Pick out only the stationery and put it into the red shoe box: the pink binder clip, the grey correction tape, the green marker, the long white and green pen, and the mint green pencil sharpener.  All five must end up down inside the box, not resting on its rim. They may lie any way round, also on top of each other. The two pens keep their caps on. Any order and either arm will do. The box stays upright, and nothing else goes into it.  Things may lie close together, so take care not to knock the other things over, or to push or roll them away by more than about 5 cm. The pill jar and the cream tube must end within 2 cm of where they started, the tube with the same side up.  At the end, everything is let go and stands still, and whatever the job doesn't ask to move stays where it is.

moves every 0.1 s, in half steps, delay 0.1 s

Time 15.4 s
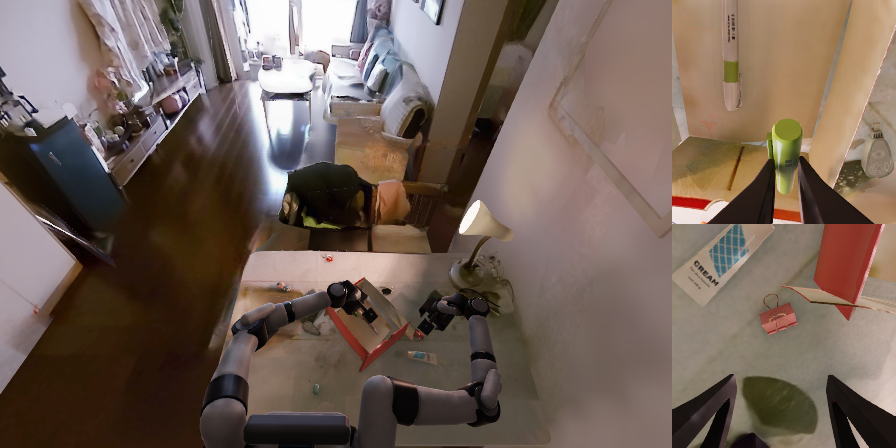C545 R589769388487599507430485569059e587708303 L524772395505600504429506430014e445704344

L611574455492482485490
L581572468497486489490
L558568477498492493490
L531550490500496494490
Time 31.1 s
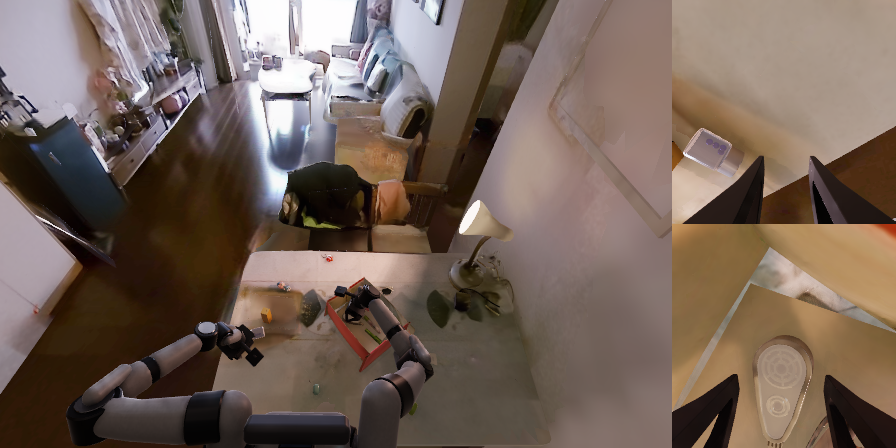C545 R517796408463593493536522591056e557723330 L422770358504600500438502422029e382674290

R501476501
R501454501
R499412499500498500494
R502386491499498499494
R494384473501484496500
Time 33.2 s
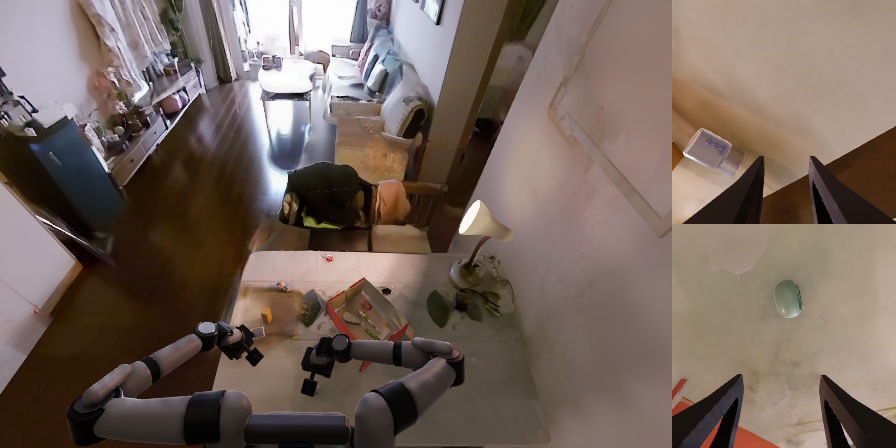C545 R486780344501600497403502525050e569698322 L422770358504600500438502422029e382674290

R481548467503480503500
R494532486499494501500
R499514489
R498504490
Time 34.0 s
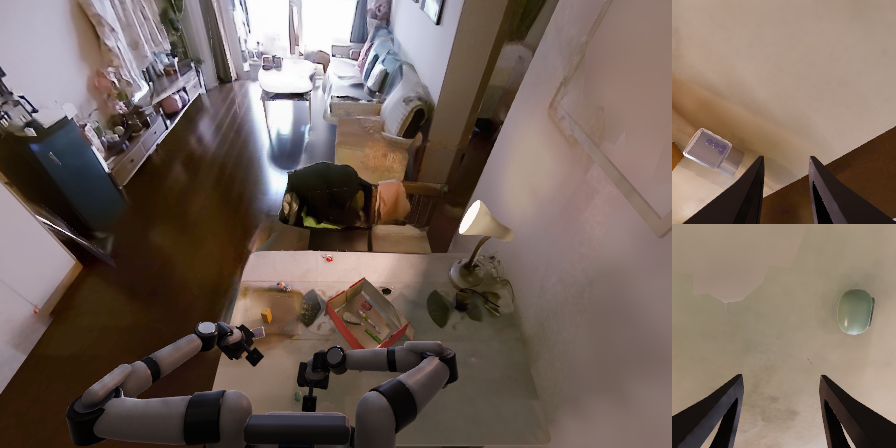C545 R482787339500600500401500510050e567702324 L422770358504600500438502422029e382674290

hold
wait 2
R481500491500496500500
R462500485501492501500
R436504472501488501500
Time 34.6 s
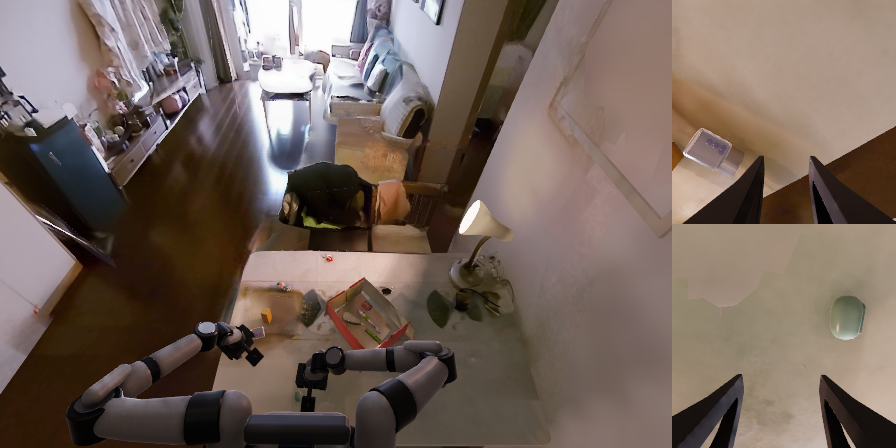C545 R478786337498600499400498508050e564704326 L422770358504600500438502422029e382674290

R426510468501486499500
R442530475501488499500
R468548487501492499500
R493556496
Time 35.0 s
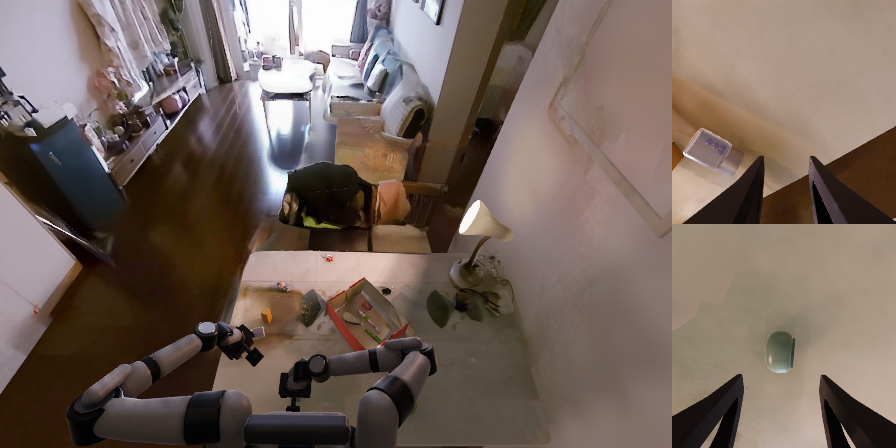C545 R467792332499600500400499500050e556711331 L422770358504600500438502422029e382674290

R497550500
R496534499
R500526500
R500512500500500500460
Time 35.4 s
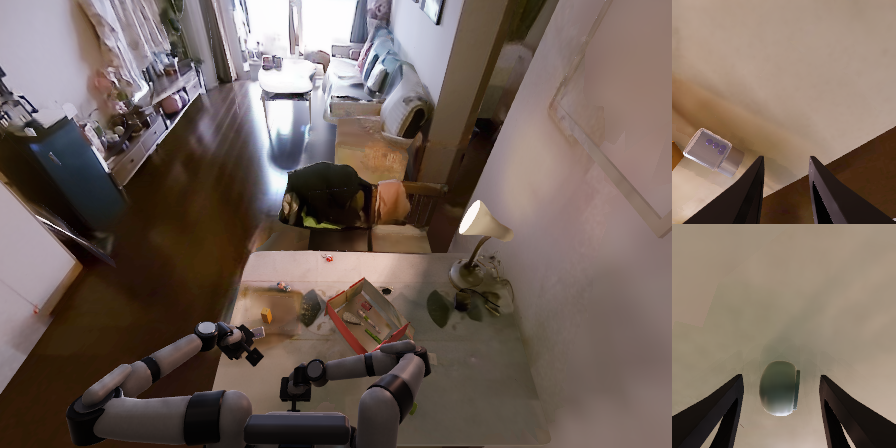C545 R467800332500600500400500501050e554715331 L422770358504600500438502422029e382674290

R499504499500500500460
R499500499500498500465
R500500500500498500477
R501500501501500501477
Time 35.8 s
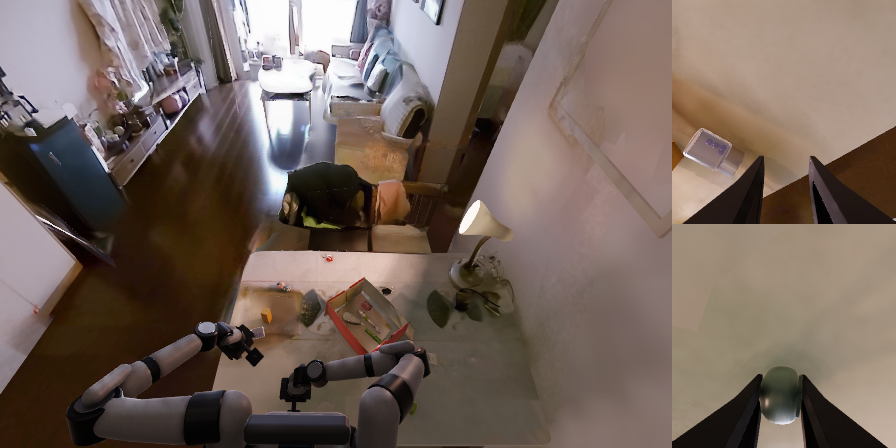C545 R467801332500600499400500500024e554716331 L422770358504600500438502422029e382674290

R501500501501500501477
hold
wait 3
R501482501500500497490
R503464503
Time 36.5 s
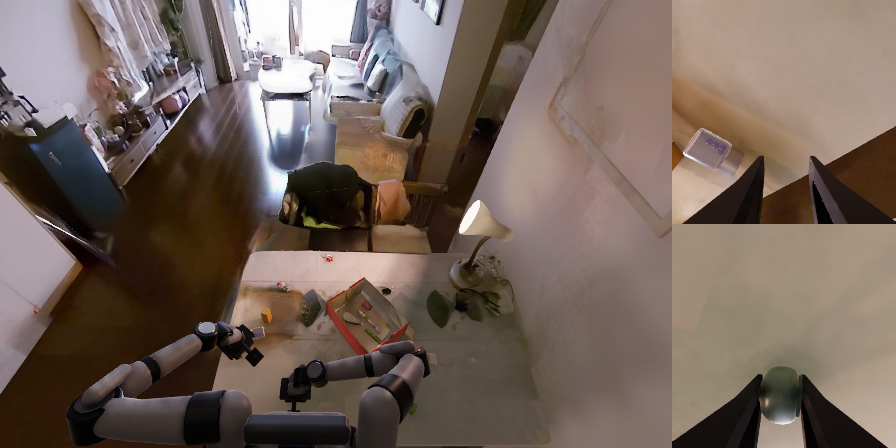C545 R467800332499600499400499500024e554715331 L422770358504600500438502422029e382674290

R515436513499504499490
R528420528499510499490
R559420557494518497490
R583428567490524499490
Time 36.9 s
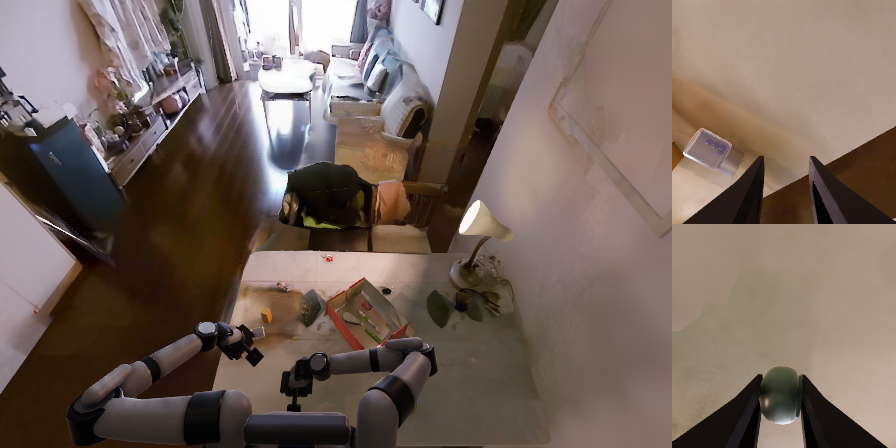C545 R470788334498600496400499503024e559708329 L422770358504600500438502422029e382674290

R600438583489530498490
R603442580489530498490
R602444581489530501490
R605448584489530501490
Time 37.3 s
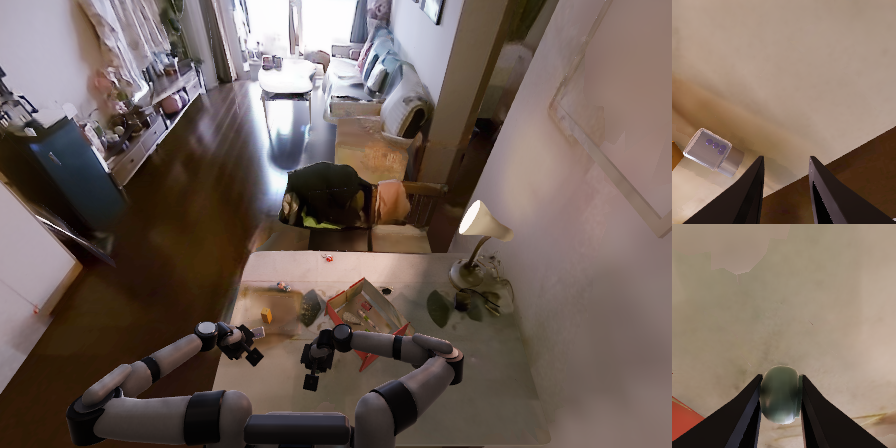C545 R487775349497599488402499522024e570696322 L422770358504600500438502422029e382674290

R605452584489532501490
R602452581489530503490
R606460583487530505490
R608468584487532505490
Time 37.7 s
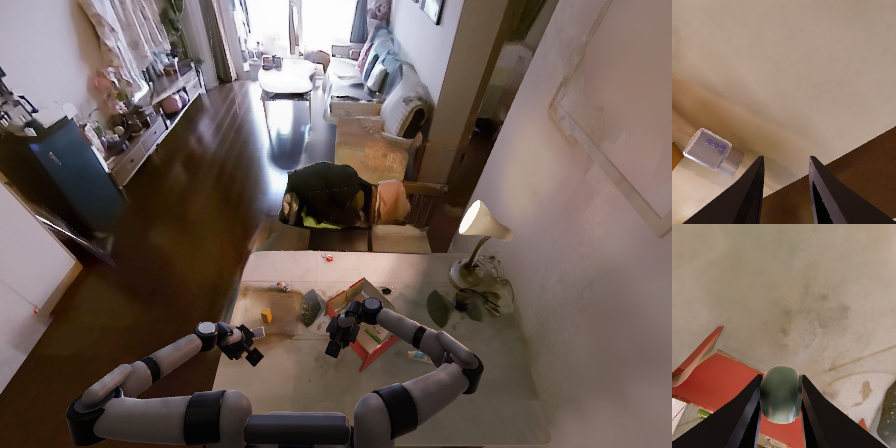C545 R510764369489597480410499544024e576689317 L422770358504600500438502422029e382674290

R593494573489528503490
R578516560490524505490
R554554541490516505490
R535582527492510506490
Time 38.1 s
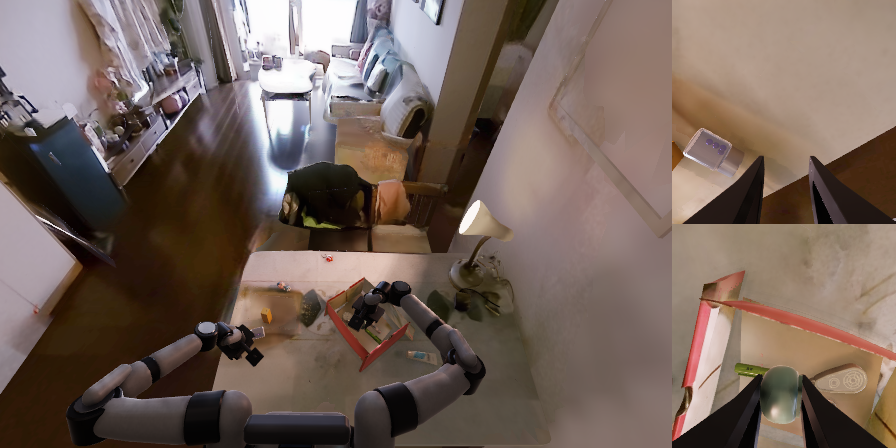C545 R527765382483596478420500559024e576691317 L422770358504600500438502422029e382674290

R516608515494506503490
R506622508
R494606503
R490588499
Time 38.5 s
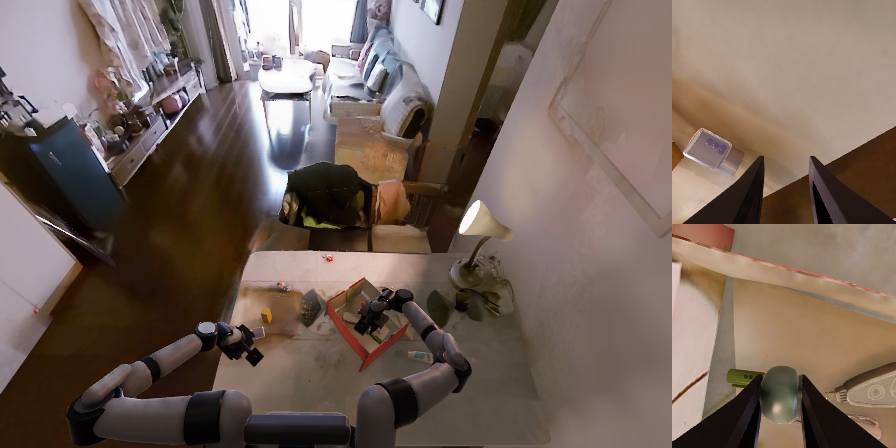C545 R532786384482595475422502563024e573703321 L422770358504600500438502422029e382674290

R492558503
R493540505
R493518505500500503516
R494504503500502503516
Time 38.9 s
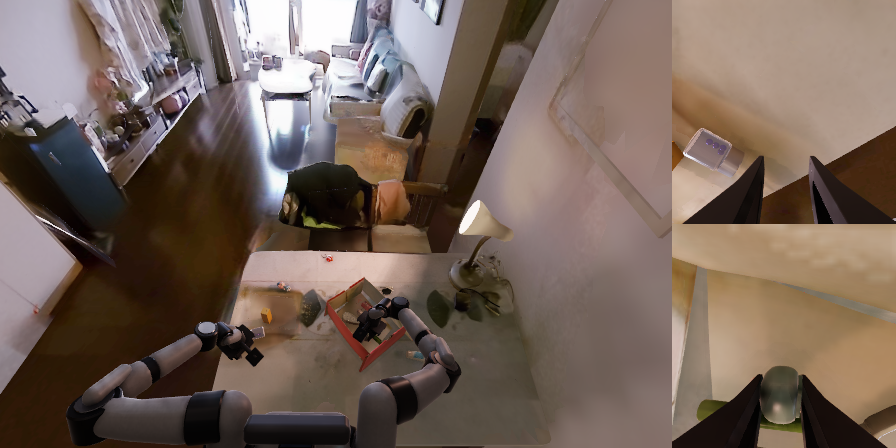C545 R531798384482595475422502562024e570711323 L422770358504600500438502422029e382674290

R496496504501502501514
R499496504
R497496503
R497498503
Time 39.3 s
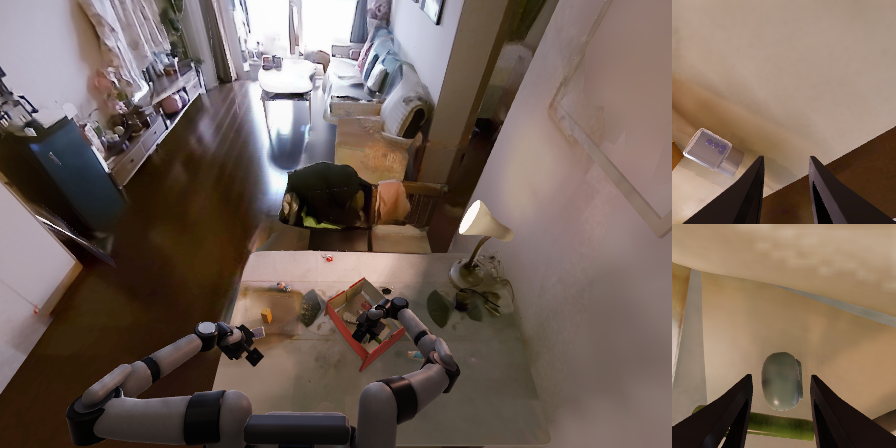C545 R531798384481595475422501562038e570711323 L422770358504600500438502422029e382674290

R497498503
hold
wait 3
R500482500499498501500
R499464501
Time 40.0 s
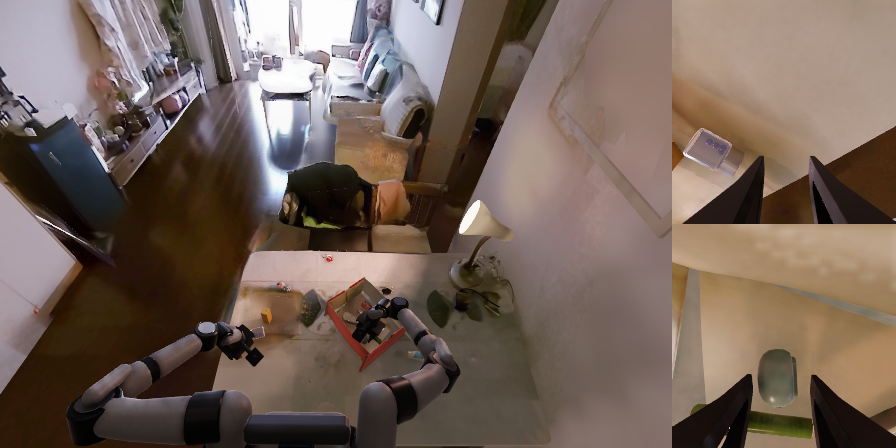C545 R530797385480595475422500563038e570709323 L422770358504600500438502422029e382674290

R503428497
R508400491
R512388484
R516390477
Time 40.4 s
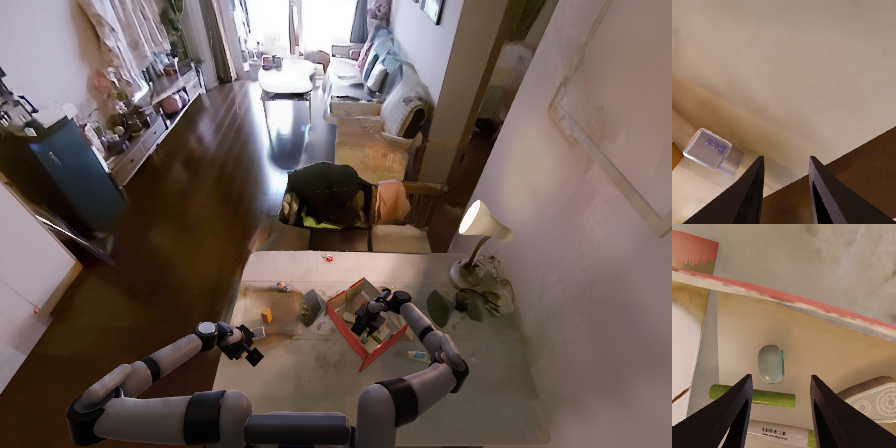C545 R528782384478594476422498562038e573703321 L422770358504600500438502422029e382674290

R514416478
R512438487
R509474490
R508496491
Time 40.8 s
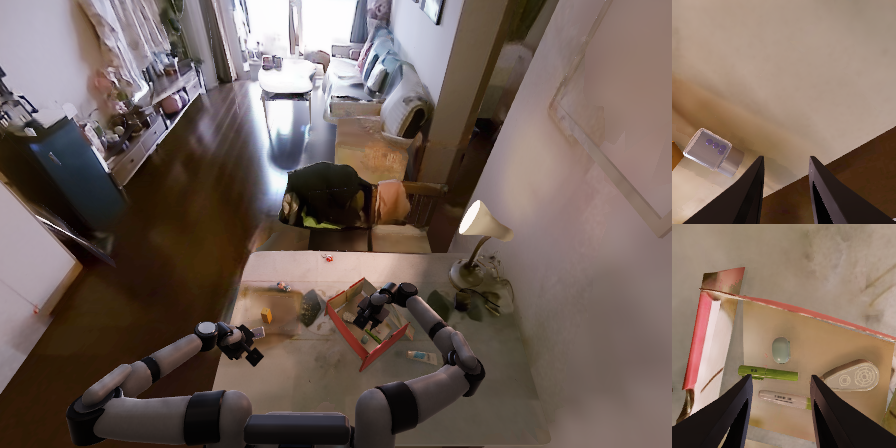C545 R529766382479595477422498562038e577692316 L422770358504600500438502422029e382674290

R508504494
R507504495
R507504495
R505502494
R504502496
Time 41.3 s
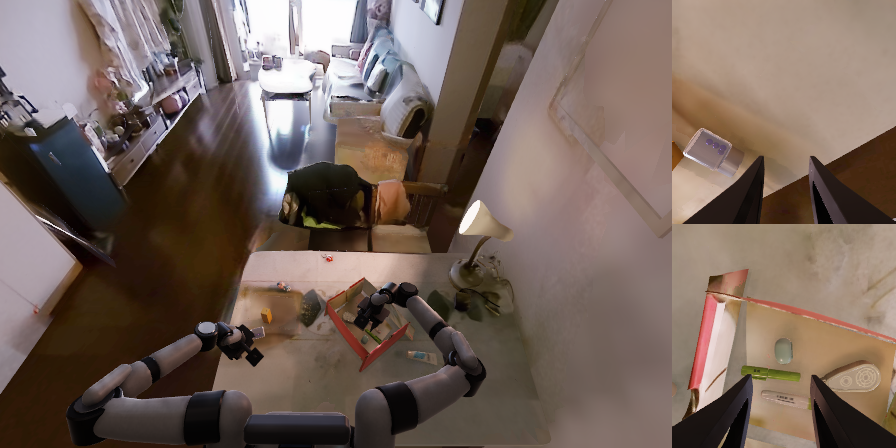C545 R529766381479595476422499562038e577692316 L422770358504600500438502422029e382674290

R504500498
hold
hold
hold
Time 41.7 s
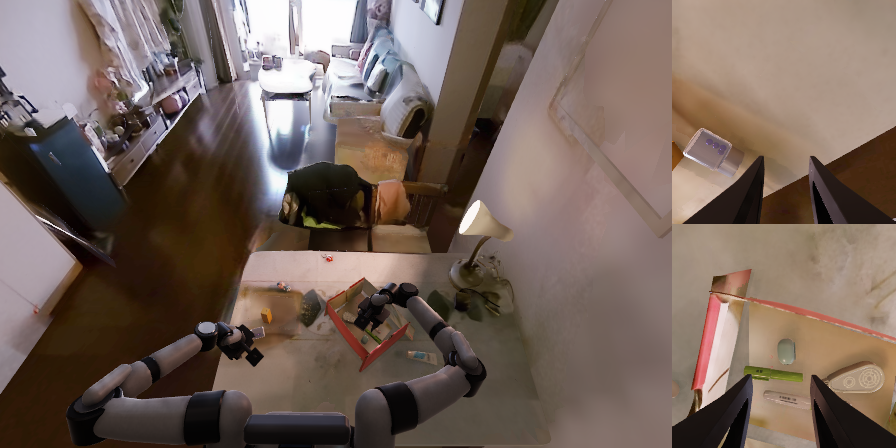C545 R530766381480595476422499562038e577692316 L422770358504600500438502422029e382674290

hold
hold
hold
hold
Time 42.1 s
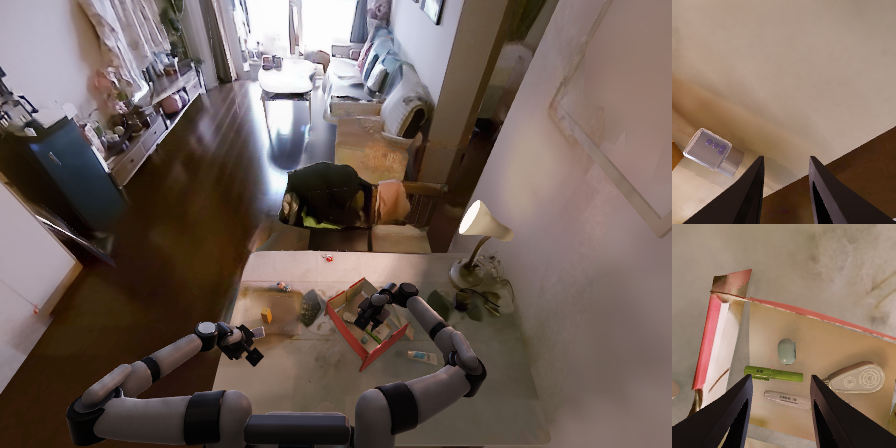C545 R530766381480595475422499562038e577692316 L422770358504600500438502422029e382674290

hold
hold
hold
hold
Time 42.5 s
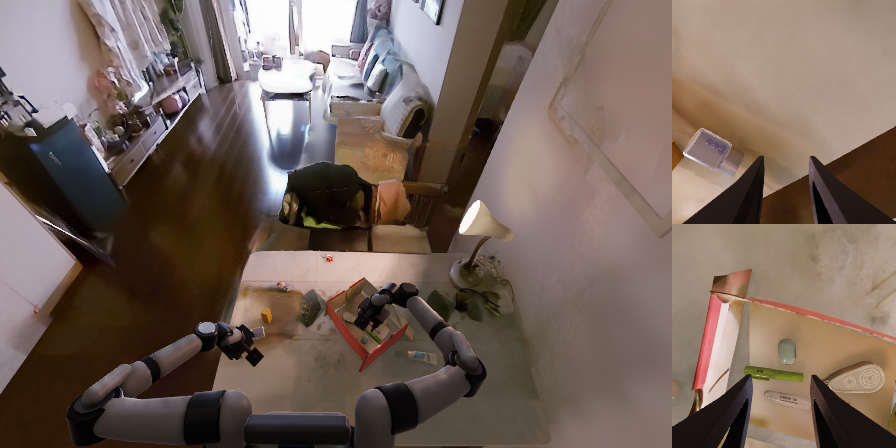C545 R530766380480595475422499562038e577692316 L422770358504600500438502422029e382674290

hold
hold
hold
hold
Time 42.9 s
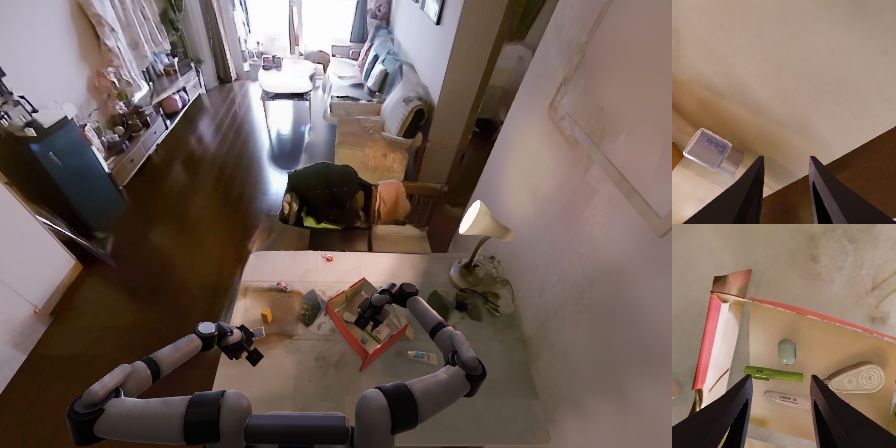C545 R530766380480595475422499562038e577692316 L422770358504600500438502422029e382674290

done
